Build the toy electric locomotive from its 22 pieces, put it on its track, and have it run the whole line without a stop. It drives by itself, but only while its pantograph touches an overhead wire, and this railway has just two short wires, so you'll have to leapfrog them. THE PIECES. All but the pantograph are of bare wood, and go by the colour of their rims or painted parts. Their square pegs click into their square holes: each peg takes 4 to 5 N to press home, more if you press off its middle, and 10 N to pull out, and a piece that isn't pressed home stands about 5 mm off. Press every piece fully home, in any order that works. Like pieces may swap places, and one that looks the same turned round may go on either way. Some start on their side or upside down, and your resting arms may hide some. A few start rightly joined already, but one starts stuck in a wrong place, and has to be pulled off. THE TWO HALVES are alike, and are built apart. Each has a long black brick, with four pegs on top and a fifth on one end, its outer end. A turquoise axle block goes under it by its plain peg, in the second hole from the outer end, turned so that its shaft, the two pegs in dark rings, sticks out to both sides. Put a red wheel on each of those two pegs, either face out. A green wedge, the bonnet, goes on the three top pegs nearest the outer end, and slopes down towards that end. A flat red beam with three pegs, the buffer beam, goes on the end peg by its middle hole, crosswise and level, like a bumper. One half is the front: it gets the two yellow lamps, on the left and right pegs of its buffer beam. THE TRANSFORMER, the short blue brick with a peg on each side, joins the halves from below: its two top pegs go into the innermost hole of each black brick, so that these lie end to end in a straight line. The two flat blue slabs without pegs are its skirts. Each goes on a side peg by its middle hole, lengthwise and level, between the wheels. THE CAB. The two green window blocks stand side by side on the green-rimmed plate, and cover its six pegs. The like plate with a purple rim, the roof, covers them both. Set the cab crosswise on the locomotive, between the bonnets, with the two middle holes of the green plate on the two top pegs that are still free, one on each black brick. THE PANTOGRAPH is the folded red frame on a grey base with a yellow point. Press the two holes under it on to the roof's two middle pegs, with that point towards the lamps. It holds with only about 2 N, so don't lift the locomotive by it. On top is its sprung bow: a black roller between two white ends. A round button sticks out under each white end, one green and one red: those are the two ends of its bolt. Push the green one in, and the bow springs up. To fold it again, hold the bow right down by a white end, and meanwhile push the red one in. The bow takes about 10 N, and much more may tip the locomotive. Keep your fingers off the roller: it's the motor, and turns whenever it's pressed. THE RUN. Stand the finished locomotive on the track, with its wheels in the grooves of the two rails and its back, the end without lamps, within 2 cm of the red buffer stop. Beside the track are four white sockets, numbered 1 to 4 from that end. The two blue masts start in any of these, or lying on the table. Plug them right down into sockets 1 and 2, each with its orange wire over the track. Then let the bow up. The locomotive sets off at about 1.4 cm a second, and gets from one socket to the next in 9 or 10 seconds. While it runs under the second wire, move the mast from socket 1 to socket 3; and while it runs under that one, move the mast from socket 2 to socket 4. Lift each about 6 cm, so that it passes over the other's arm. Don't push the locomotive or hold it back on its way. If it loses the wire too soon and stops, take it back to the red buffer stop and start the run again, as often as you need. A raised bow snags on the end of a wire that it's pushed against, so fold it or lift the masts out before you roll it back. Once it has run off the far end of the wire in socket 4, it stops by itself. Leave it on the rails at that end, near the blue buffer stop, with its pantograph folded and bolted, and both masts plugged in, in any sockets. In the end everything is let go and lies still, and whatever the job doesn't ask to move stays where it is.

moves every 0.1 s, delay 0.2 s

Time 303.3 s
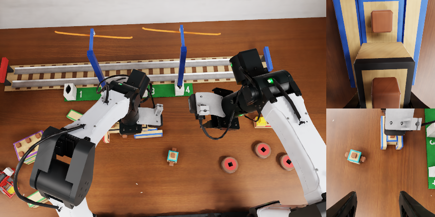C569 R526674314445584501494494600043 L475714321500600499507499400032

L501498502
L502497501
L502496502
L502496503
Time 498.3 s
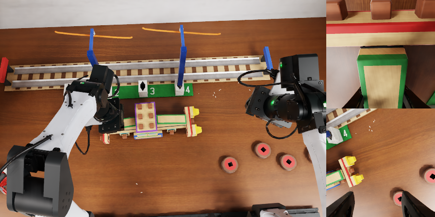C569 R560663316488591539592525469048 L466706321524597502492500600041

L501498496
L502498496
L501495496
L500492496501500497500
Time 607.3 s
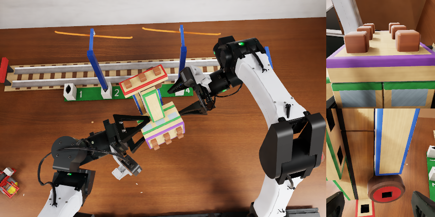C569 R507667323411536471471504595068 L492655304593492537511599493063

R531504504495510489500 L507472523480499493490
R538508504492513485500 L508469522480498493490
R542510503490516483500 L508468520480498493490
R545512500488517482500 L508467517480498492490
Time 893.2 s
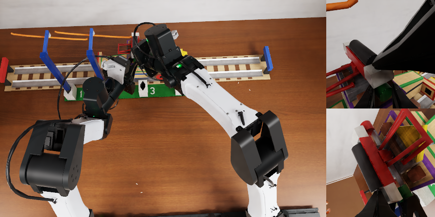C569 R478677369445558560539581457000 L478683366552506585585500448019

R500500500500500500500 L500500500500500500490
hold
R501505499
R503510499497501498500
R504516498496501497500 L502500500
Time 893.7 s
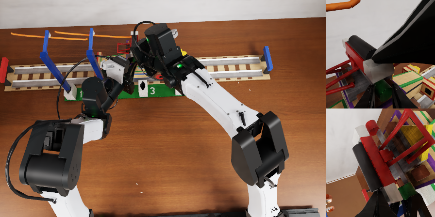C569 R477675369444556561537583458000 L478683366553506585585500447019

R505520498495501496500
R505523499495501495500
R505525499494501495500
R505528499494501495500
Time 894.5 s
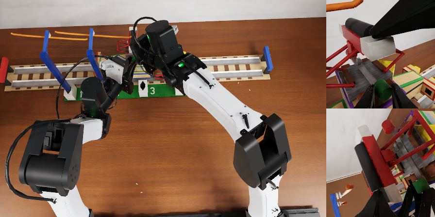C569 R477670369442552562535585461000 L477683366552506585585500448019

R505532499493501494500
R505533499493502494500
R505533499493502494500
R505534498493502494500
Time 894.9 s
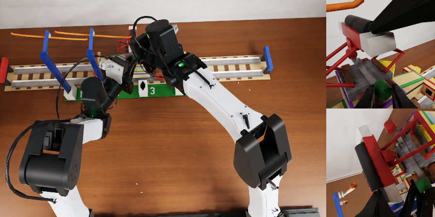C569 R477669369442552563535586462000 L477683366552506585585500448019

R506535498493501494500
R506535498492501494500
R506536498492501494500
R506536498492502493500
R506536498492502493500
R506536498492502494500
R505535498493501494500
R505536498492501494500
R506537498492501493500
R506537498492501493500
R505536498492501494500
R505536498493501494500
R505536498492501494500
R506537498492501493500
R506537498492501493500
R505536498492501494500
R505535498493501494500
R505533497493501494500
R506534497492501494500
R505535497492501494500
R505535497492501494500
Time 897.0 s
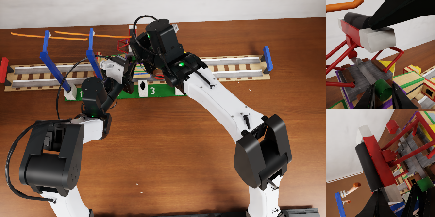C569 R477668369442551563535586462000 L477683366552506586586500448019

R505535497492501493500
R505536497492501493500
R505535497493501494500
R505535497492501494500
R505537497492501493500
R505537497492501493500
R505536497492501494500
R505536497492501494500
R505536497492501494500
R505537497492501493500
R505537497492501493500
R505537497492501493500
R505536497492501494500
R505536497492501494500
R505537497492501494500
R505537497492501493500
R505538497492501493500
R505538497492501493500
R505538497492501493500
R505538497492501493500
R505537497492501493500
R505538497492501493500
R504537497492501494500
R505537497492501494500
R505538497492501493500
R505538497492501493500
R505538497492501493500
R505538497492501493500
R505538497492501493500
R505538497492501493500
R505538497492501493500
R505538497492501493500
R505538497492501493500
R505538497492501493500
R505538497492501493500
R505538497492501493500
R505538497492501493500
R505538497492501493500
R505538497492501493500
R505538497492501493500
R505538497492501493500
R505537497492501493500
R505537497492501493500
R504537497492501494500
R504537497492501494500
R505538497492501493500
R505538497491501493500
R505538497492501493500
R504537497492501494500
R504537497492501494500
R505538497492501493500
R506554495488501491500
R508569493485502489500
R508569493485502489500
R509582492484502488500
R509582492485501488500
R509580492485501488500
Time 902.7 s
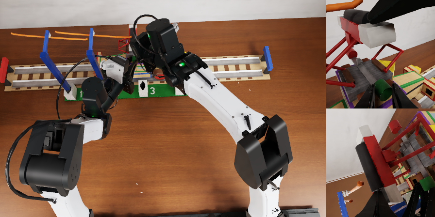C569 R477668369442551563535586463000 L477683366552506585586500448019

R509576492485501488500
R509572492485502488500
R510583491484502487500
R511582491484502488500
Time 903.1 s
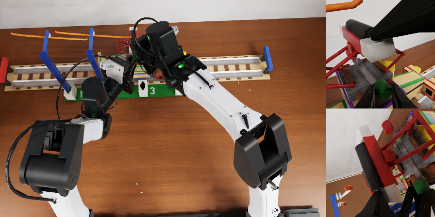C569 R477671369442552563535586462000 L477683366552506585585500448019

R511580491485502488500
R510576490485502488500
R510573490485501488500
R510570490485501488500
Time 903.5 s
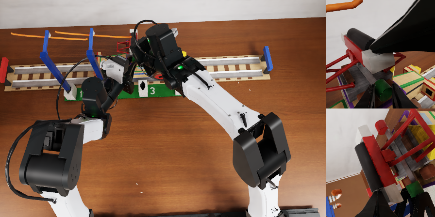C569 R477673369442553563536585461000 L477683366552506585585500448019

R511578490486502488500
R511577490486502489500
R511575490486502489500
R511571490485502488500
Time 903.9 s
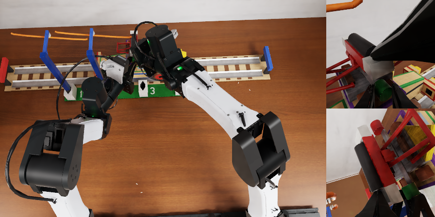C569 R477675369443553563536585461000 L477683366552506585585500448019

R511579489485501488500
R511577489486501489500
R511576489486501489500
R512575489485502488500
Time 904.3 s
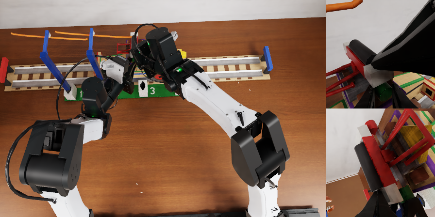C569 R477677369443553563536585461000 L477683366552506585585500448019

R512575489484502488500
R512575489485502488500
R512575489485501488500
R512575489485501488500
R512575489484502488500
R512575489484502488500
R512575489485502488500
R512575489485501488500
R512575489485501488500
R512575489484502488500
R500500500500500500500
hold
R501505499
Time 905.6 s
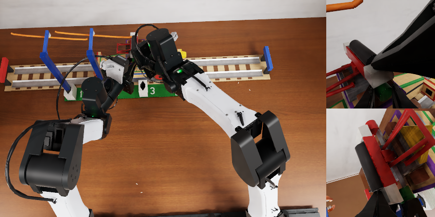C569 R477677369442552563535586462000 L477683366552506585585500448018

R502510500498501498500
R502516500496501497500
R502520500496501497500
R502523499495501496500
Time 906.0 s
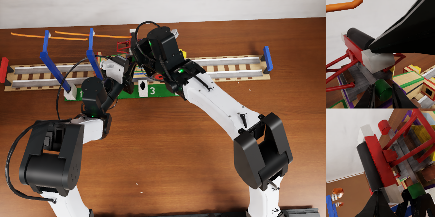C569 R477673369441548565533588465000 L477683366552506585585500448018

R502526499495501496500
R502527499494501496500
R502529499494501495500
R502530499493501495500
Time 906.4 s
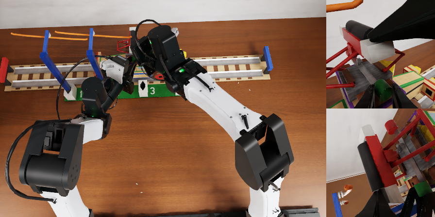C569 R477671369440547565532588466000 L477683366552506585585500448018

R502531499493500495500
R502532499493500495500
R502532499493501495500
R502533499493501495500
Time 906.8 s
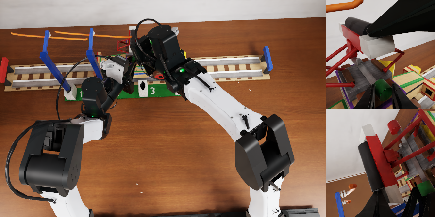C569 R476670369440546566532589467000 L477683366552506585585500448018

R502533499493501495500
R503541497491501493500
R504548496490501492500
R504551495490501492500
R504555495489501491500
R505559494488501491500
R505561493487501490500
R505562493487501490500
R505561494488501491500
R505561494488501491500
R505562493487501490500
R505562493487501490500
R505561494488501491500
R505561494488501491500
R505561493487501490500
R505562493487501490500
R505560494488501491500
R505560494488501491500
R505561494487501490500
R505561493487501490500
R505560494488501491500
R505560494488501491500
R505560494488501490500
R505561493487501490500
R505560494488501491500
R505560494488501491500
R505561494487501490500
R505561493487501490500
R505560494488501491500
R505560494488501491500
R505560494488501490500
R505561493487501490500
R505560494488501491500
R505560494488501491500
R504555494489501491500
R504551495489500492500
R504550495490500492500
R504550495490501492500
R504551495490501492500
R504551495489501492500
R504551495489501492500
R504551495489501492500
R504550495490500492500
R503550495490500492500
R504551495490501492500
R504551495489501492500
R504551495489501492500
R504551495489500492500
R504550495490500492500
R504550495490501492500
R504551495490501492500
R504551495489501492500
R500500500500500500500
hold
R501503500
R501510500498501498500
R501516500496501497500
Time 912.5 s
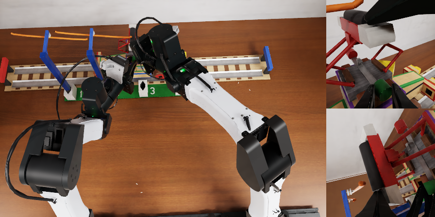C569 R476667369439543566530590469000 L477683366552506585585500448018

R501517500496501497500
R501517500496501497500
R501513500496501497500
R501509500496500497500
R501509500497500497500
R503507500495501495500
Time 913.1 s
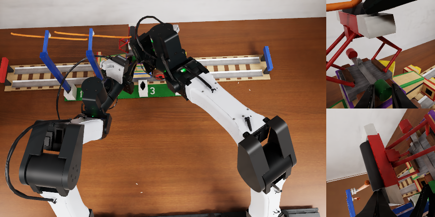C569 R476666369439543567529590469000 L477683366552506585585500448018

R504506500492501493500
R504506501493501493500 L498500500
R504506502493501493500 L496500500500500500490
R505505501491502492500 L496500500
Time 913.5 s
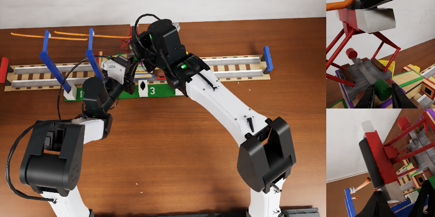C569 R477665369441548564533588464000 L478683366553506585585501447018

R506505501491502492500 L497500500
R505504503493502493500 L496500500500501499490
R504504503496502495500 L496500500
R504505504498502496500 L496500500
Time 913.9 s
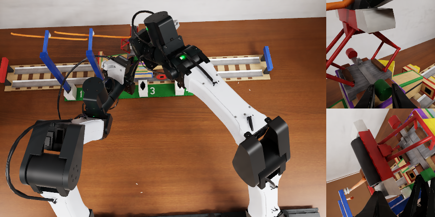C569 R478665367444558559538581456000 L479683366553506585585501447018

R504505504499502497500 L496500500
R504505504500502497500 L496500500
R504505504500502497500 L496500500
R504505504500502497500 L497500500
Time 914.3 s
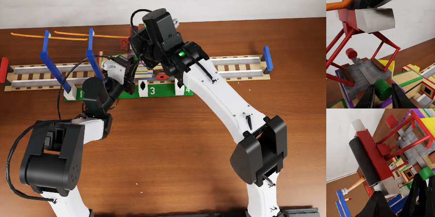C569 R478665367445560558539580454000 L479683365553506584584501446018

R504505504500502497500 L498500500
R504505504500502497500
R504505504500502497500
R504505504500502497500
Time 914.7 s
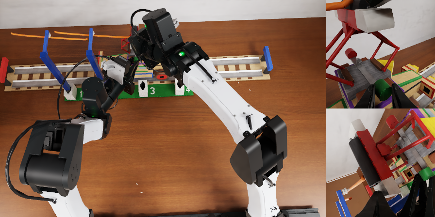C569 R478665367445560558539580454000 L479683365554506584584500445018

R504505503
R504505503
R504504502
R504504502
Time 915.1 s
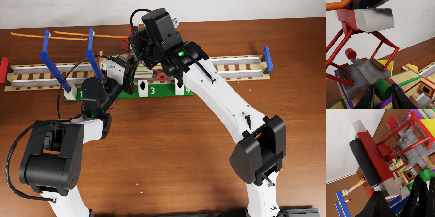C569 R478665368446560559540580454000 L479683365555506583584500445018

R504504502
R504504502
R504504502
R503504502
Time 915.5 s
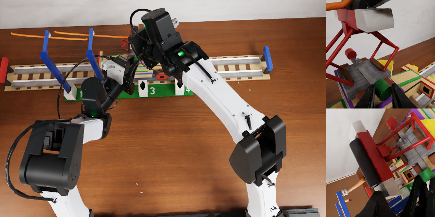C569 R478665368446560559540580454000 L479683365555505583584500445018

R503504502
R502504501
R502504501
R502504501
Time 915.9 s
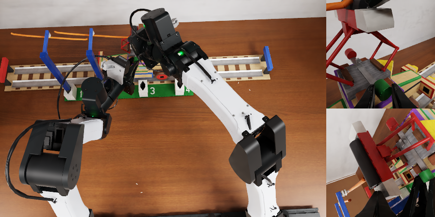C569 R478665368447561559540579455000 L479683365555505583584500445018

R501504501
R501504500
R501504501
R502504501
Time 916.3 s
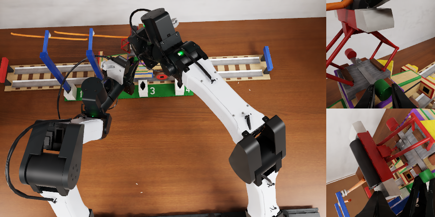C569 R478665368447561559540579455000 L479683365555505583584500445018

R502504501
R501504500
R501504500
R501504500
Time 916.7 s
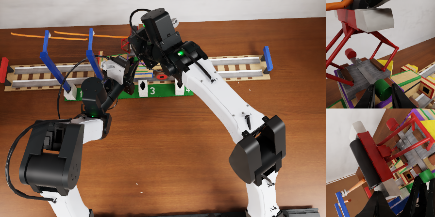C569 R478665368447561559540579455000 L479683365555505583584500445018

R502519500497500498500
R503534499495500496500
R503537499494500496500
R505552496491500494500
R506567493489500492500
R508581490486500490500
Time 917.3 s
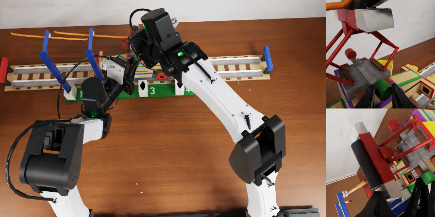C569 R478665368446560560540580456000 L478683365555505584584500445018

R508576489486500490500
R508569489486500491500
R510579487485501490500
R510576487485501490500
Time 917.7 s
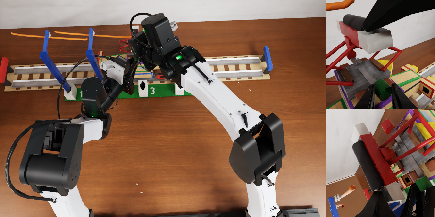C569 R477669369446560560540580456000 L478683365555505584584500445018

R510571487485501490500
R513579485484501489500
R513576485484501489500
R512573485484501489500
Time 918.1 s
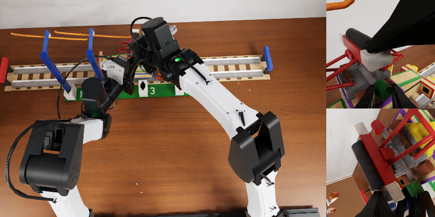C569 R477674369447561559541580455000 L478683365555505584584500445018

R513577484484501489500
R513575484484501489500
R513574484484501489500
R513572485484501489500
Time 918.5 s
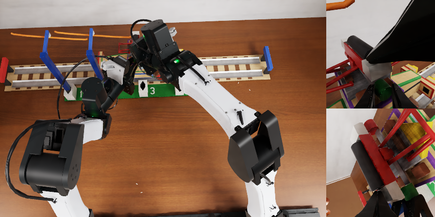C569 R477676369447561559541579455000 L478683365554505584584500445018

R514573485484501489500
R514572485484501489500
R514572485484501489500
R514569485485501489500
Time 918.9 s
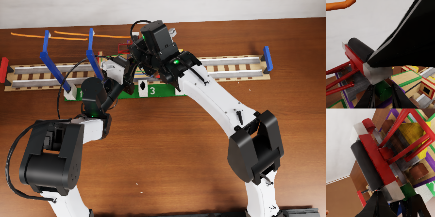C569 R477677369447562559541579454000 L478683365554505584584500446018

R514569485485501489500
R514570485485501489500
R514570484485501489500
R514570485485501489500
R514569485485501490500
R514569485485501490500
R500500500500500500500
hold
R501504499
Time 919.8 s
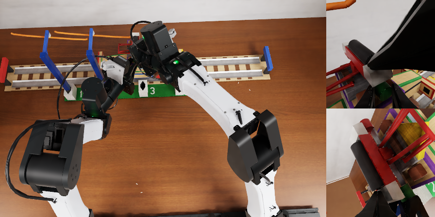C569 R477677369447562559542579454000 L478683365554505584584500446018

R502508499
R503511498
R503513498497500498500
R503515497497500498500
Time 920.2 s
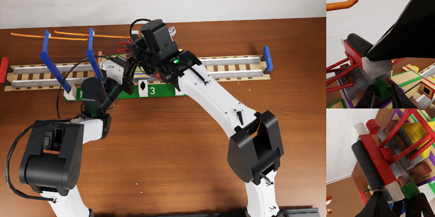C569 R477675369447560559541580456000 L478683365554505584584500446018

R503516498497500498500
R503517497497500498500
R503518497496500498500
R503518497496500498500
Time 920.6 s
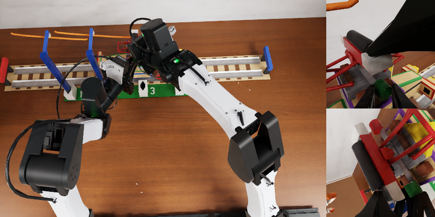C569 R477674369447560560541580456000 L478683366554505584584500446018

R503519498496500498500
R503519498496500498500
R505534495493500495500
R507549492490501493500
R507555492489501492500
R508561491488501491500
R509561491488501491500
R509559492488501491500
R509557492488501492500
R508556491489501492500
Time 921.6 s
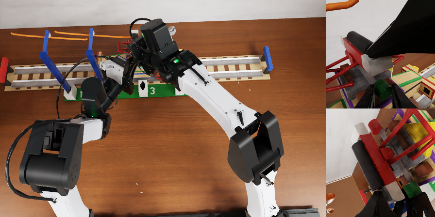C569 R477674369447560559541580456000 L478683365554505584584500446018

R508557490489501492500
R509559490488501491500
R510558491488501491500
R510556491488501492500
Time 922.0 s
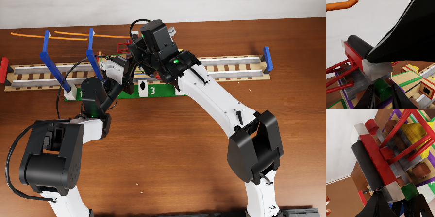C569 R477676369447561559541579455000 L478683365554505584584500446018

R509555491488501492500 L500500500
R509556490488501492500 L500500499500501500490
R509555490489501492500 L500500497500504500490
R509555490488501492500 L501500495499506500490
R509556490488501492500 L502500493499508499490
R509556491488501492500 L502500491499510499490
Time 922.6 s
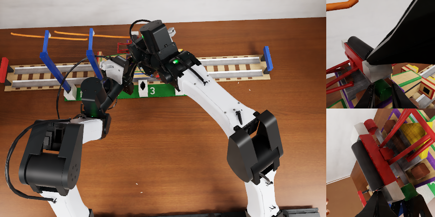C569 R477676369447561559541579455000 L478683365554505584584500446018

R510556491488501492500 L503500492499509499490
R511556492488501492500 L504500493499508499490
R512555493488502492500 L505500493500506499490
R513555493488502492500 L506500494500506499490
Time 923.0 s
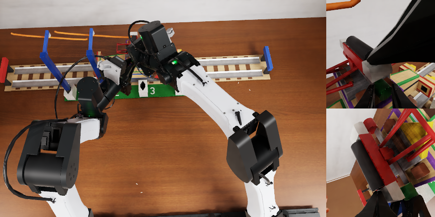C569 R476676368447561559542579456000 L477683365558505582582500442018

R511555492488501492500 L505500495499504500492
R509554491488500493500 L503501498
R508546492490500494500
R500500500500500500500 L500500500500500500500
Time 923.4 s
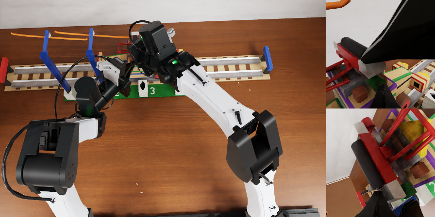C569 R477677369448562559542579455000 L478683363563506577577499437000

L500500500
R501502500
R503509498 L497500502
R504512498497500498500 L496500503500497500500
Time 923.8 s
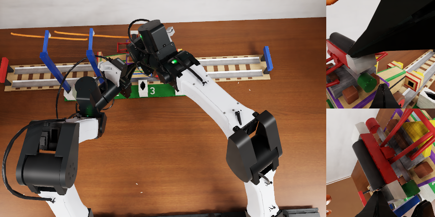C569 R476675369447560560541580456000 L479683362566506575575498434000

R505514498497501498500 L496500504500497500500
R506515499497501498500 L495500504500496500500
R507518499496501497500 L495500504500496500500
R507520498496501497500 L495500505500495500500
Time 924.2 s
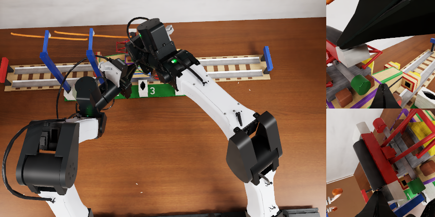C569 R475673369446559561541581457000 L480683361567506574574498433000

R506519499496501497500 L495500505500495500500
R507521498496501497500 L494500505500495500500
R507521499496501497500 L494500505500495500500
R507522498495501497500 L494500505500495500500
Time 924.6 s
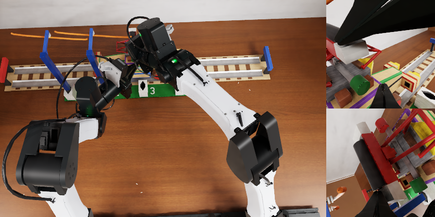C569 R475672369446558561540581458000 L480683361567506574574498433000

R507523498495501497500 L494500505500495500500
R507523498495501497500 L494500505500495500500
R509538496492501494500 L495500505500495500500
R510553494489501492500 L496500504500496500500
R510552495490501492500 L497500502
